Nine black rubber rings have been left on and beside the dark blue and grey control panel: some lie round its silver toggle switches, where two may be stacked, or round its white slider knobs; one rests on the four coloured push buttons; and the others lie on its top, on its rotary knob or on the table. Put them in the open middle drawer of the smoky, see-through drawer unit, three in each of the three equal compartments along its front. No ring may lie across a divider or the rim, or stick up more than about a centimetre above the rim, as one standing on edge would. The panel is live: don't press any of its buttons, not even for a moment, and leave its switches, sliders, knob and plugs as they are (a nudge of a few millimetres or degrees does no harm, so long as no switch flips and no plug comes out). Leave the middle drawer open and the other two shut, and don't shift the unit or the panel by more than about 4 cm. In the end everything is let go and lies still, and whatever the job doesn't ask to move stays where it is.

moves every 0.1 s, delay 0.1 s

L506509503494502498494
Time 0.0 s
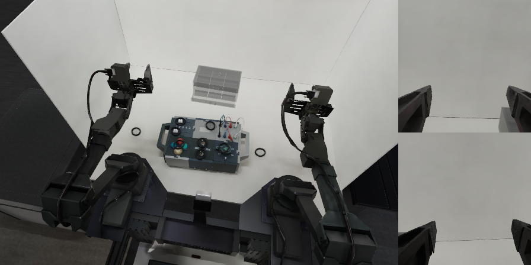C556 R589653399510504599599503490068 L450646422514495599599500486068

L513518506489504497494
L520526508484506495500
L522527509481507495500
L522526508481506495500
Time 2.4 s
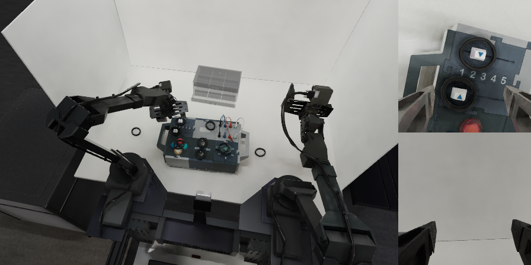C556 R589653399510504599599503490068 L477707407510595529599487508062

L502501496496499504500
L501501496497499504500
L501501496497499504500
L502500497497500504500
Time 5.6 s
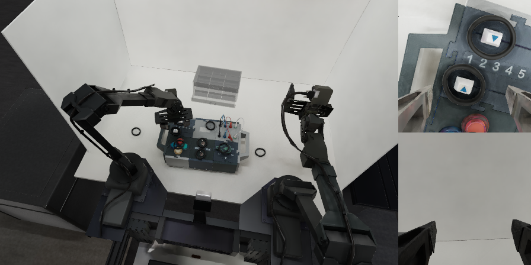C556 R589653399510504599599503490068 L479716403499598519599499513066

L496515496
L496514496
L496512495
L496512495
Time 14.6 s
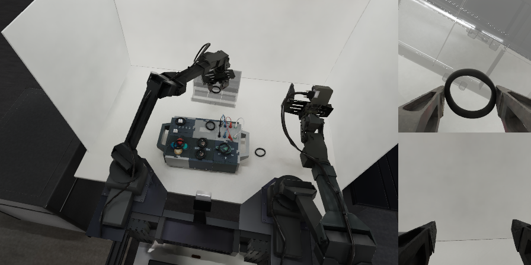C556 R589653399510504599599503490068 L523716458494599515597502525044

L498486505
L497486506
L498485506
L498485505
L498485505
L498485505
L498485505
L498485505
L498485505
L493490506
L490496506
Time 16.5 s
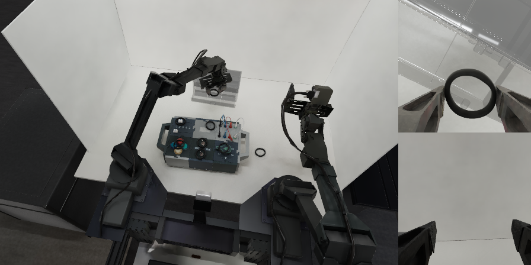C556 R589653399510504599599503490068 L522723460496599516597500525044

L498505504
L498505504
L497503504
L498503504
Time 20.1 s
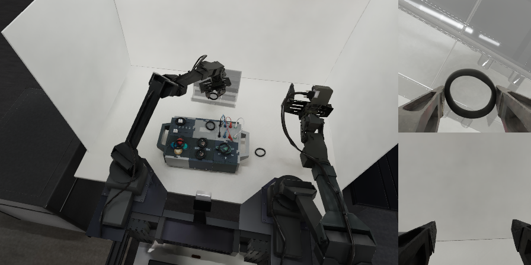C556 R589653399510504599599503490068 L521730461496599516597500525044

L502497501
L502497501501500500514
L502497501501500500508
L503497501500500500505
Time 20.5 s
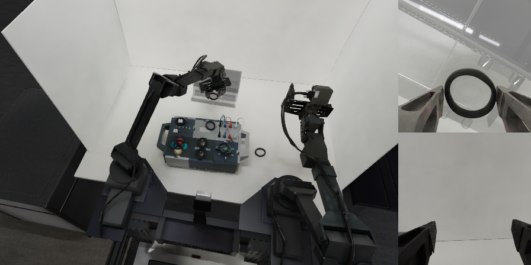C556 R589653399510504599599503490068 L521731461496599516597500525049

L502497501
L503496501
L504495502
L504495503
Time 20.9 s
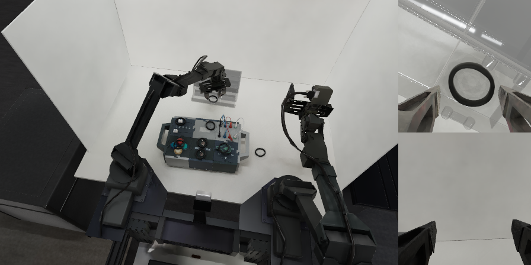C556 R589653399510504599599503490068 L521731461495599515597501525052

L507482505503501497500
L508471506504500497500
L506468506504500497500
L506466505504500497500
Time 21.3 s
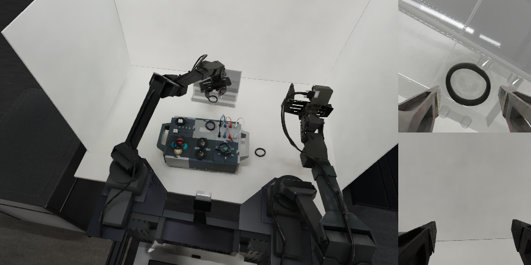C556 R589653399510504599599503490068 L521729462495599516597500526052

L501467499503501498500
L496467494503501498500
L487470483504500499500
L480474475505500500500
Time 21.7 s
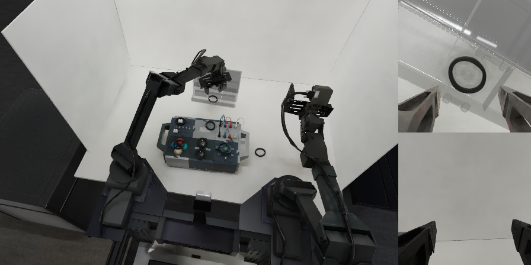C556 R589653399510504599599503490068 L520722460496598518597499526052

L482480477504500500500
L481483475504500501500
L480485471505500501500
L478485467506500501500
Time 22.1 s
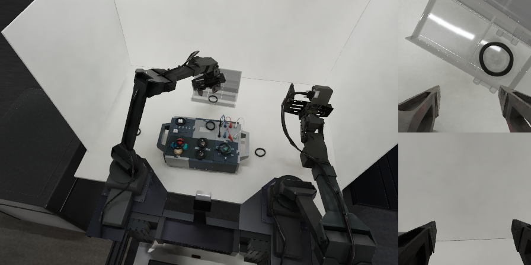C556 R589653399510504599599503490068 L512717453495597522596499528052

L487488477505501500500
L485492477504501501509
L480496472503501502509
L476496468504501502506
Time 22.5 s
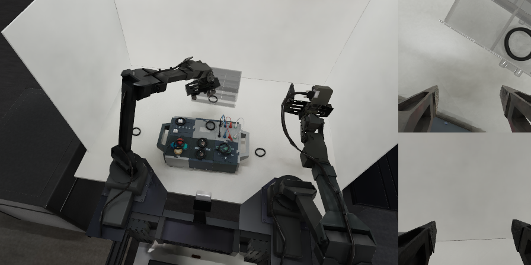C556 R589653399510504599599503490068 L505714444493596526596499529058

L485496477503502501500
L485498476502502501500
L480501472502502501500
L475501467502502501500
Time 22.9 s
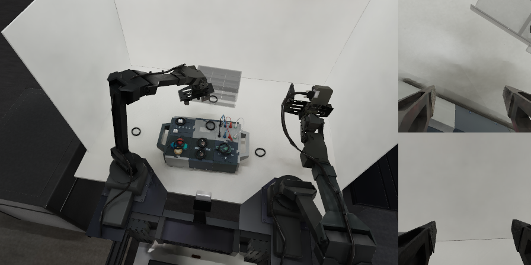C556 R589653399510504599599503490068 L497713436492595529596500528061

L484501476
L485502478501502501500
L484503477
L484502476501502501500
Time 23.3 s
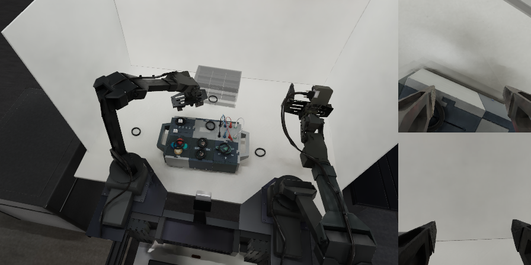C556 R589653399510504599599503490068 L491713428492595531596499527061

L486502479
L490503484
L492503487
L492504488
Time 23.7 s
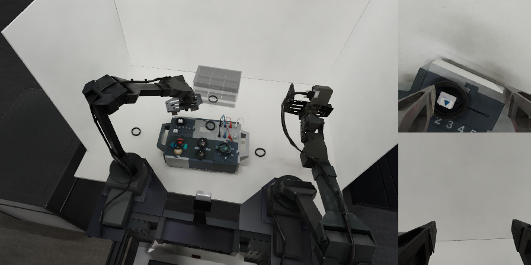C556 R589653399510504599599503490068 L486713422492594532596499527061

L494504489
L494504489500501501500
L495504489
L495504490
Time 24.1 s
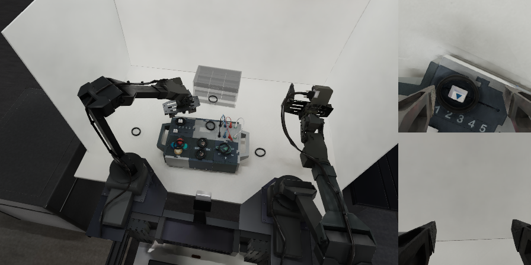C556 R589653399510504599599503490068 L484713420492594533596499527061

L495504490
L496504492
L499503495
L499504496
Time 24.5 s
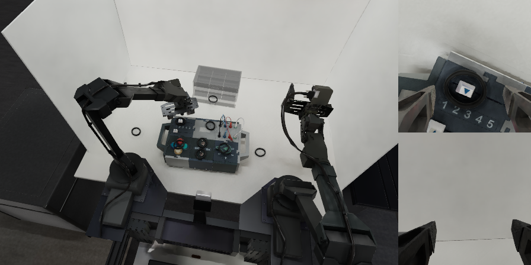C556 R589653399510504599599503490068 L482713418492594533596499527061

L500504496
L500504496
L500504496
L500504496
L499504496
L499504496
L500503497
L500503497
L500503497
L500502498
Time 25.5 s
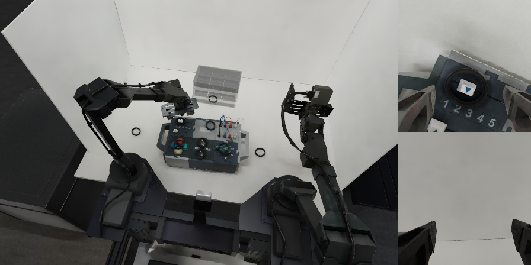C556 R589653399510504599599503490068 L482713417492594533596499526061

L500502499
L500502499
L500502499
L500502499
L500502499
L500502499
L500502498
L500502499
L499502498
L499502498
L499502499
L499502499
L499510498500501500506
L498516497500501500506
L498518496
L498513497
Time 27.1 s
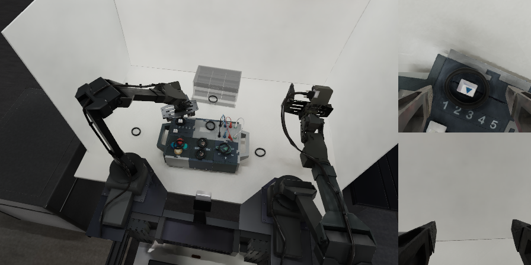C556 R589653399510504599599503490068 L482716417493594534597499526066

L499512498
L500512498
L499512498
L499512498
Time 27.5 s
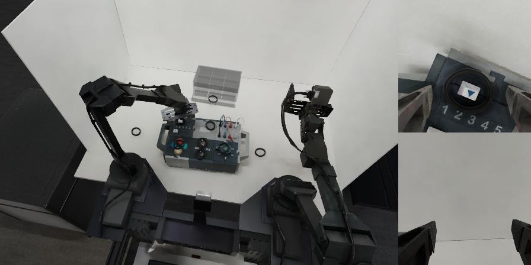C556 R589653399510504599599503490068 L482719417493594534597498525066

L499510498
L499509498
L499510498
L499508498
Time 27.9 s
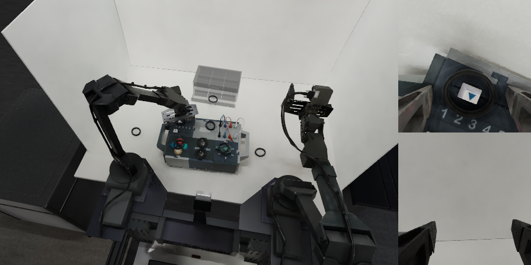C556 R589653399510504599599503490068 L482722417493594534597498525066

L499505498
L498503498
L499503498
L499503498
L499503498
L498504497
L499503498
L499502498
L499502498
L499502498
L499502498
L499502498
L499502498
L499502498
L499502498
L499502498
L499502498
L499502498
L499502498
L499502498
L499502499
L500502499
L499502499500500501460
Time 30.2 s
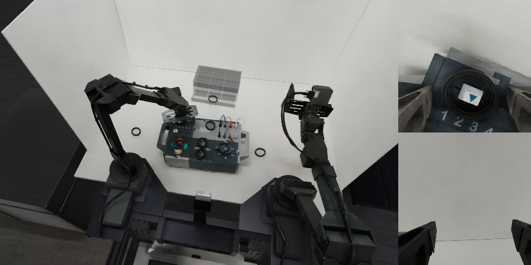C556 R589653399510504599599503490068 L482723417492594534597499525066

L499502499500500501460
L499502500499500501472
L499501500499500500478
L499501500499499500478
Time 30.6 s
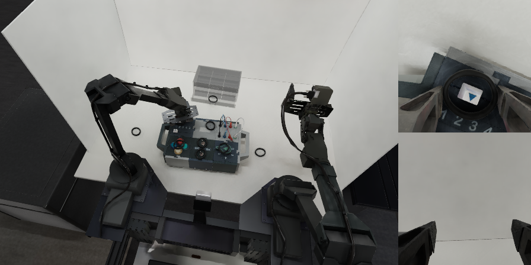C556 R589653399510504599599503490068 L482723416492594534597499525047

L499502499499500500478
L503490503501500499490
L505479506503500497490
L505473508503500497490
L506471508503500497490
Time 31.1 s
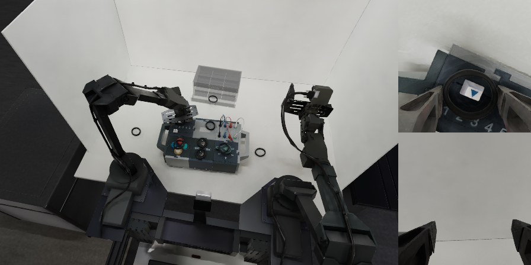C556 R589653399510504599599503490068 L482721416492594534597499526047

L505473507503500498490
L504474506
L506472509
L507470512
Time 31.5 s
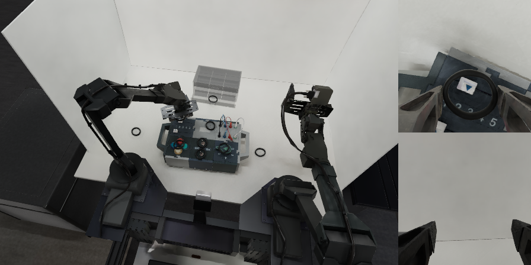C556 R589653399510504599599503490068 L482714416493594534597498526047

L513471523503499498490
L516473534503498499490
L513481529503498499490
L511487532503497499490
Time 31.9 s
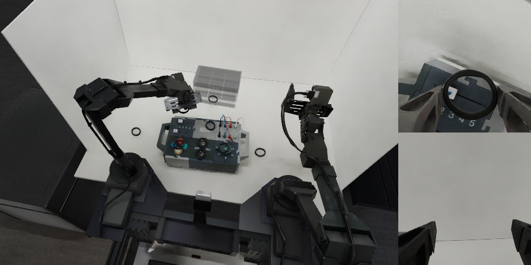C556 R589653399510504599599503490068 L487707422493593535597498526047

L514491538503497499490
L515491541504497500490
L515494542504497500490
L515497544504496500490
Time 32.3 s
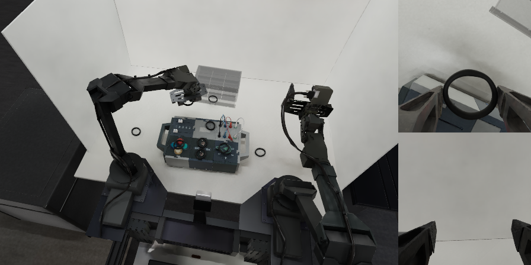C556 R589653399510504599599503490068 L492706432491593537596498529047

L513498542503496500490
L513499543503496501490
L513500545503495501490
L512501542503496501490
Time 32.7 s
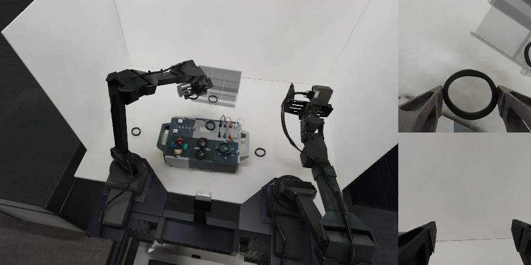C556 R589653399510504599599503490068 L497709444488592537595500532047

L510499539504496500490
L509497535504496499490
L508495531504497499490
L505494527503497499490
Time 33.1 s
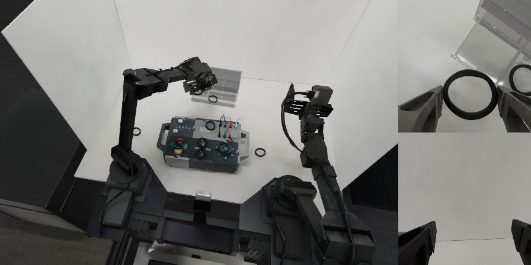C556 R589653399510504599599503490068 L501713454485592537594501535047

L503492522503498499490
L501491520503498499490
L501491518503499499490
L502491518503499498490
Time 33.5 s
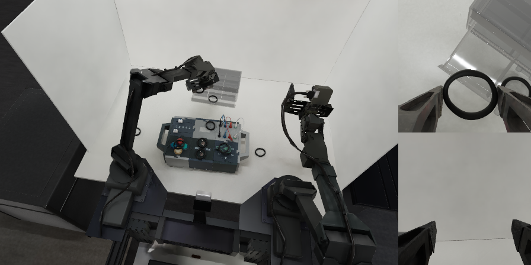C556 R589653399510504599599503490068 L503715459484592537593502537047

L502490517503499498490
L501490516503499498490
L501490517503500499490
L501489515503500499490
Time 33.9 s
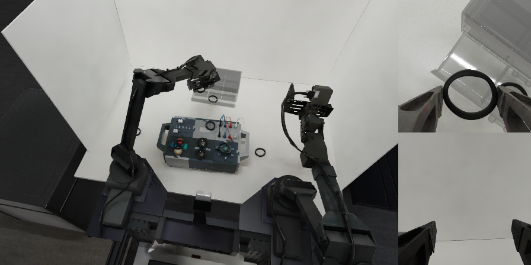C556 R589653399510504599599503490068 L504717461484592537593502537047

L499488513503499499490
L498487512504499498490
L498487510503500498490
L498486510503499498490
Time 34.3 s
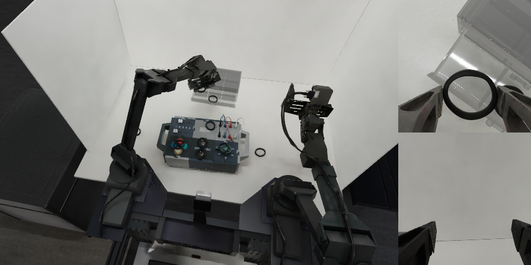C556 R589653399510504599599503490068 L505717462483592537593502537047

L497486510503499498490
L498486509503499498490
L497486510503499498490
L498486510503499498490
L498486509503499499490
L498486510504500499490
L498486510504500498490
L498487509503500498490
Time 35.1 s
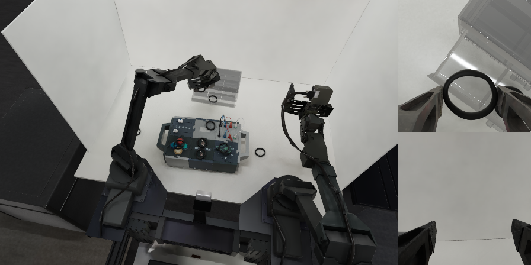C556 R589653399510504599599503490068 L505717462483592537593502537047

L498486509503499498490
L497487508503499499490
L497487508503499499490
L497487508503499499490
L497487509503499498490
L498487508503500498490
L498486509503499498490
L498486509503499498490
L497487508503499499490
L497487508503499499490
L497487508503499499490
L498487508503499498490
L498487508503499498490
L497497510503499498490
L496505512503499498490
L494510513
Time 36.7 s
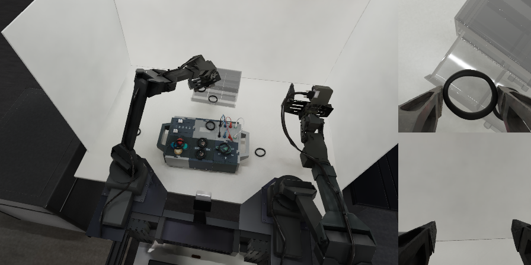C556 R589653399510504599599503490068 L505718463484591537593501537047

L493504511
L494502510
L496501510
L496501509
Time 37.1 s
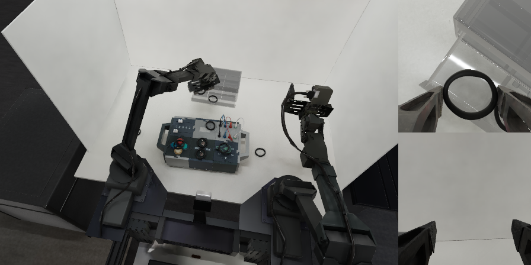C556 R589653399510504599599503490068 L505724464484591537593501537047

L495500509
L496498509
L496498510
L496498509
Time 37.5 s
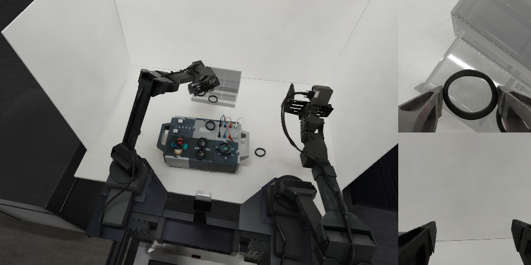C556 R589653399510504599599503490068 L505727465484591537593501537047

L496496509
L496493509
L495491509
L496490509
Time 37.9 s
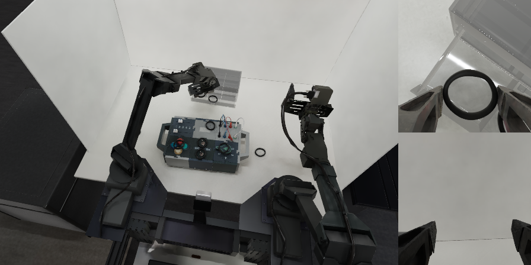C556 R589653399510504599599503490068 L505729465484591537593501537047

L496490508
L496490508
L496489508
L496490508
L496489508
L496489508
L496489508
L496489508
L496489508
L497490507
L499490506
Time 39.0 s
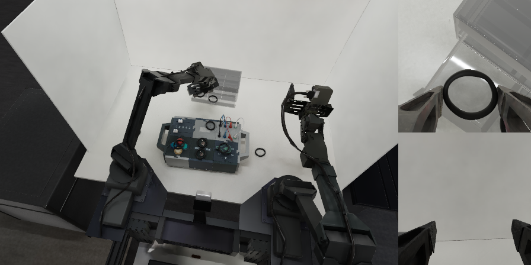C556 R589653399510504599599503490068 L504729466484591538593501537047

L501490504
L502490504
L502490504
L502490504
L502490504
L502490504
L501493503
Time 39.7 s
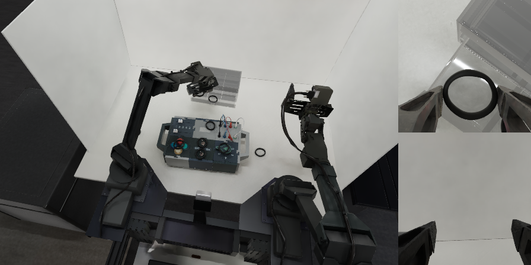C556 R589653399510504599599503490068 L503729466484591538593501538047

L502495502
L501496502
L501498501
L501497502
L504501500
L505506499
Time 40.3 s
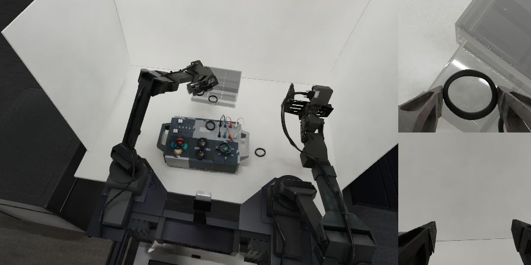C556 R589653399510504599599503490068 L503728467484591539593500538047

L505506498
L504505498
L504507497
L504506497
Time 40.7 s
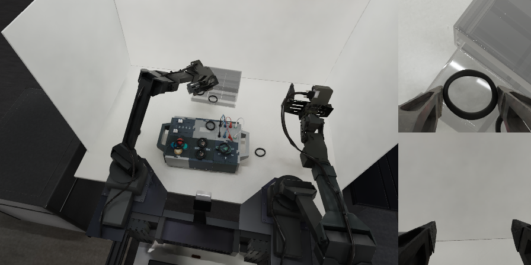C556 R589653399510504599599503490068 L504727467485590540592499538047

L503506497499501501514
L503507497499501501508
L504506497499501501505
L503507497
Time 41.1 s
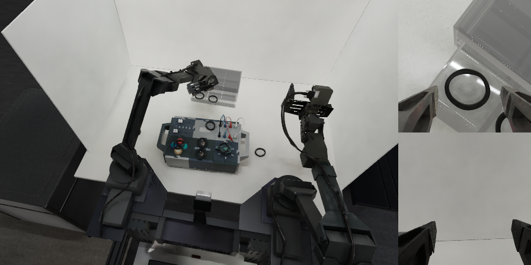C556 R589653399510504599599503490068 L504727467485590540592499538056

L504506497
L504506497
L504506497
L506489500501501499500
L509472504503501498500
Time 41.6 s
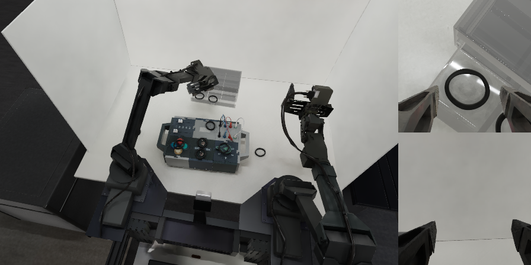C556 R589653399510504599599503490068 L504727467484590540592499538055

L505467494501504498500
L499469483499508499500
L495480473495514500500
L494490470492518500500
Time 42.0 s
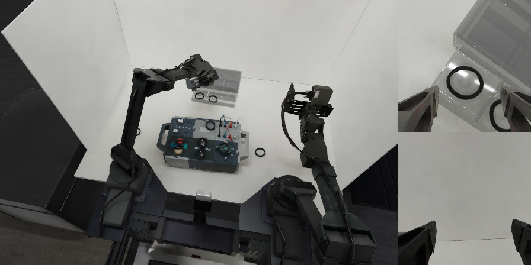C556 R589653399510504599599503490068 L503717465488590541594497533055

L495496472492520500500
L494498474492520499500
L494499476493520499500
L495499476493520499500
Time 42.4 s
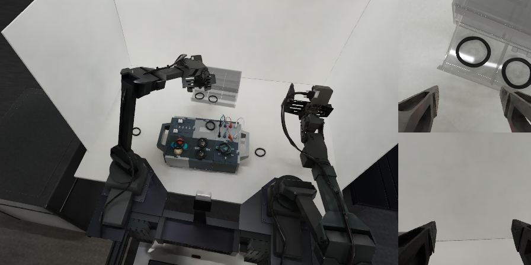C556 R589653399510504599599503490068 L502714455498594535600499508055

L497500476494520499507
L497500475494520498507
L498501475495520498500
L498501476495520498500
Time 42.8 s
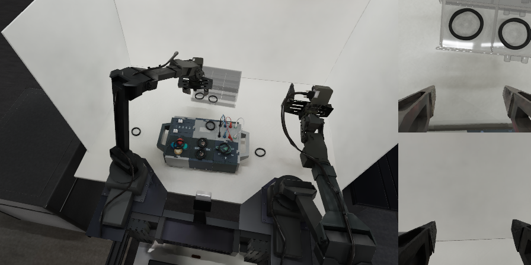C556 R589653399510504599599503490068 L502712447508595529598498481061

L500503475496520498500
L500504474496521498500
L502504473497521497500
L502506473498520497500
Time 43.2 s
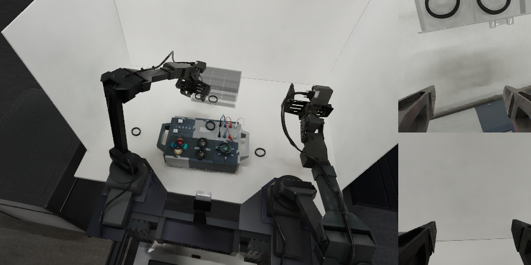C556 R589653399510504599599503490068 L501711438516596523589495455061

L503506473499520497500
L504508472499520497500
L505507472499521497500
L506508472500521498500
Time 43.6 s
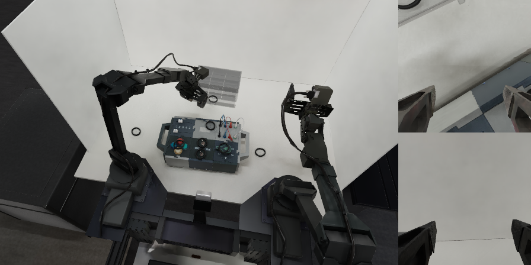C556 R589653399510504599599503490068 L502710429525595518574493433061

L509508471501521497500
L512509470501521497500
L515509470502521497500
L516509471503521497500
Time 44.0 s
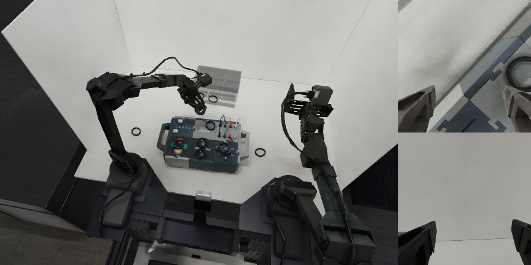C556 R589653399510504599599503490068 L504711420532594514554494416061

L519509472503519497500
L520509475503515497500
L518509478502512498500
L513508483501509499500
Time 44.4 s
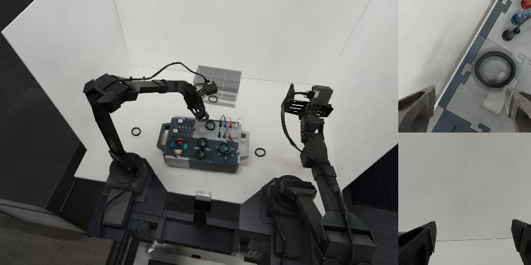C556 R589653399510504599599503490068 L509711412539591513535499406061

L512509487499505500500
L512509490498503500500
L512509491498503500500
L512509493498503500500
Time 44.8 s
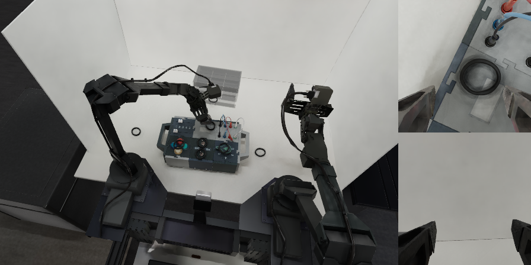C556 R589653399510504599599503490068 L512711409541590512529500404061

L512510494
L513509494499503500500
L513510494
L510509495
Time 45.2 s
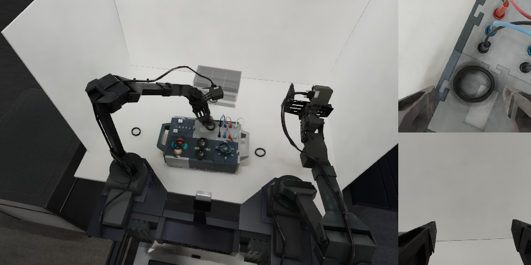C556 R589653399510504599599503490068 L515712408542590512527500404061

L507509496
L505508497
L505508497
L505508497
L505509496
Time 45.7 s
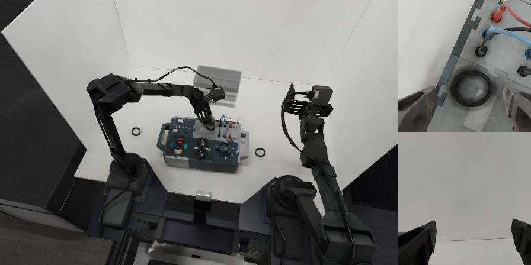C556 R589653399510504599599503490068 L516712408542590512526500403061

L504506497
L502503498
L501503499
L501502499
